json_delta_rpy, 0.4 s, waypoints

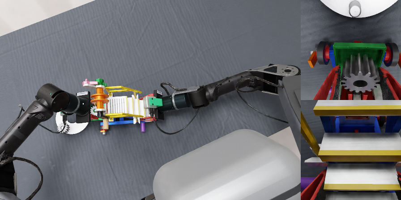R 385 19 50, 32 81 -50, 93 -37 0, 72. L 452 186 84, -9 -25 -96, 93 -37 1, 42. Camera 217 68 923, 21 -10 -97, -44 -90 0

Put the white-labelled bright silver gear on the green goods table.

{"right": {"position": {"x": -0.2, "y": -0.2, "z": 0.0}, "rotation": {"roll": -0.4, "pitch": 0.5, "yaw": -0.4}, "grip": 0.35}, "left": {"position": {"x": -0.9, "y": 0.8, "z": -7.2}, "rotation": {"roll": 0.0, "pitch": 0.1, "yaw": -0.1}, "grip": 0.00}}
